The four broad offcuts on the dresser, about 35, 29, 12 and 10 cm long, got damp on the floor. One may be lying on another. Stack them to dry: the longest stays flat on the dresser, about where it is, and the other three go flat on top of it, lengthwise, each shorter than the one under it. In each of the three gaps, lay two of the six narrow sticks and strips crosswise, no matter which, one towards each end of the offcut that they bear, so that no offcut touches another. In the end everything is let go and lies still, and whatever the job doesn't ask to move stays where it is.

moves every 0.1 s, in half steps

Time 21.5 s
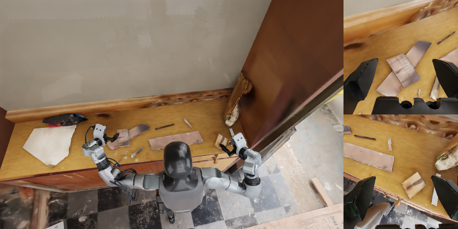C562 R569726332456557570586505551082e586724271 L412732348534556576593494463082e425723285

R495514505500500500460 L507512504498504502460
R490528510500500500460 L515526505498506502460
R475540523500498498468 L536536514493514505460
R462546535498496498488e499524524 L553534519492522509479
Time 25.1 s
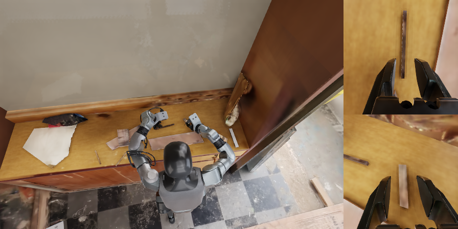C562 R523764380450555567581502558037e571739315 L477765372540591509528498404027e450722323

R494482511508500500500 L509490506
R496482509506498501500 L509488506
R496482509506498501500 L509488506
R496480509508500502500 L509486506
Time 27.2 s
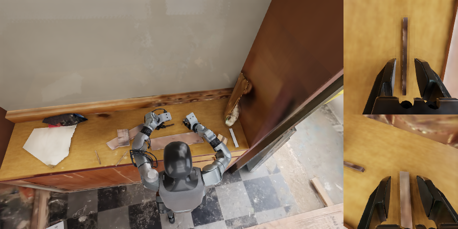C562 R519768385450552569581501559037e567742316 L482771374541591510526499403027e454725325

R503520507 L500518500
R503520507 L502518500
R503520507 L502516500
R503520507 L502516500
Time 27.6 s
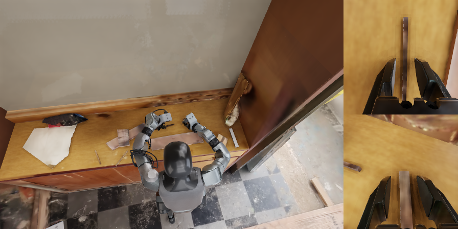C562 R519770386450552569581501559037e566743317 L483774374541591510526499404027e454726325

R503516505 L500514500
R504512503 L500510500
R504510503 L498506500
R504508501 L496506499
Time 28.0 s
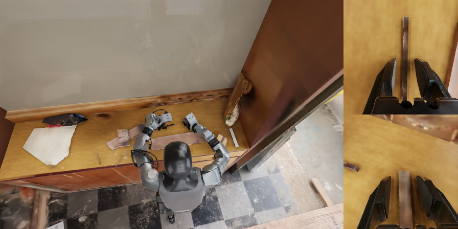C562 R519771386450552569581500558037e565743317 L483774374541590510526499404027e455727325

R504508501 L496506499
R502504500 L496504499
R502504500 L496504499
hold
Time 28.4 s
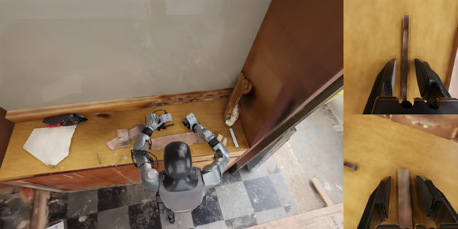C562 R519772386450553569581500558037e565743317 L483775374541591510527499404027e455727325

hold
hold
hold
R500500500500498500463 L500498500500498500473
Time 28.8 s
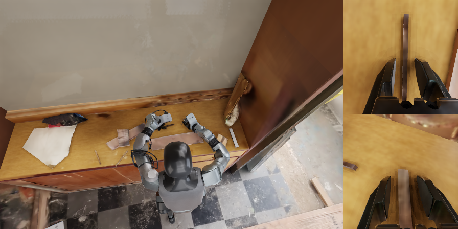C562 R519772386450553569581501558029e565743317 L483775374541591510526499404020e455727325

R500500500500498500463 L500500500500498500473
R500500500500498500478 L500500500500498500487
R502500500500500500485 L500500500500500498494
R502500500500500500485 L500500500500500498494
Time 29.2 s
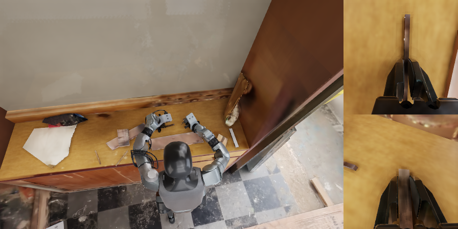C562 R519772386450553568581501559015e565743317 L483775374541591511527499404006e455727325

R502500500500500500485 L500500500500500498494
R502492500 L502484498
R500486500 L500468498500502500494
R501476496500502500490 L500466492500512500494
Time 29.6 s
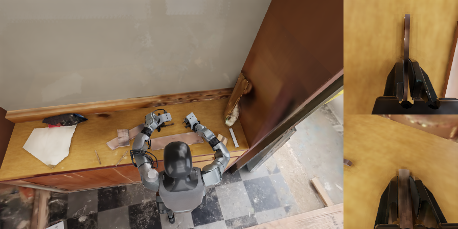C562 R520772387451554569581500558015e565742317 L482772374541591511527500404006e454726325

R496466491 L501474484500524500494
R494464480501504504490 L499482475500538500494
R495470473499508504490 L498484471500544500494
R497478467499512504490 L496486471502548502494
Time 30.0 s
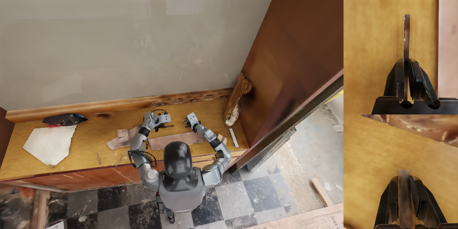C562 R521767384455553571584499554015e567742316 L482769370543590502507499400006e451724324

R499482465500512502490 L496488471502548502494
R499484465500512502490 L496490471502550502494
R497484465501512504490 L494492470500548502494
R497488465501512504490 L492492472500548502494
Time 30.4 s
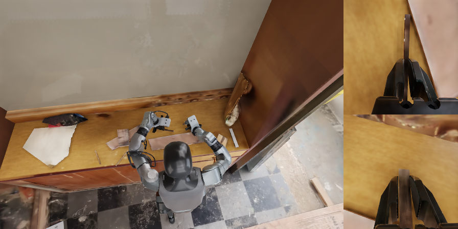C562 R523766379462553576589499545015e567745313 L482768365542590490478500402006e450724323

R497488465499512504490 L490492471502546502494
R497488465500510502490 L490494471502548500494e498484500
R497492463500510502490 L492494470502548500494e500482502
R500494461500510502490 L494496468498548500495
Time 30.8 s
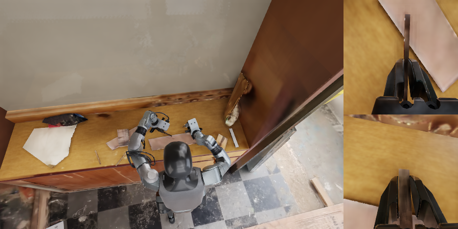C562 R524764374469553579593499537015e567748309 L480767361536591481451501413006e450721323

R500494461499512504490 L492498468498546500495
R500492461499512504490 L492496472498546500495
R498494461500512502490 L492496470498546500495
R500496461500510502490 L490500469498544500495
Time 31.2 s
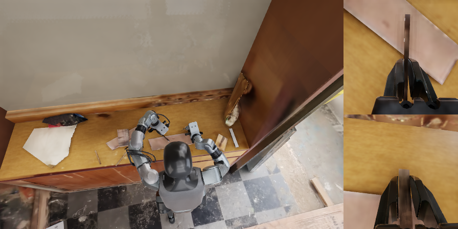C562 R526764368477553582596500528015e566751306 L479766356529591472429501430006e451718324

R500498459500510502490 L490504467498544500495
R501498457500512502490 L490502467498546500495
R499498455500514502490 L490500469498546502495
R497510463500510502490 L490502471500544502495
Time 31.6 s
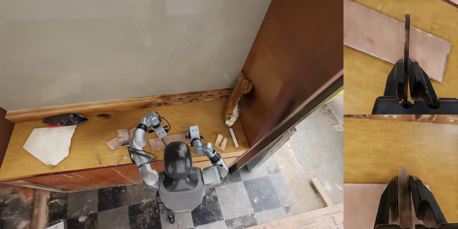C562 R527764362485553583598500518015e564754301 L479766351520591464412500453006e454714325

R494520470500504502490 L485502472500544502495
R493526482 L487510475500538500495
R492524490 L491516482500534500495
R491518494 L494514491500520500495
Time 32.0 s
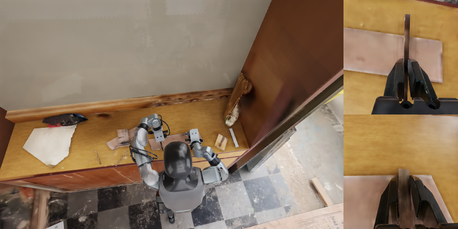C562 R527768360486553584599501516015e564756297 L478768346511591460404500474006e456714326

R493514494 L494516499502510502495
R493514493 L493514503
R496514491 L493516503
R496514491 L495516503
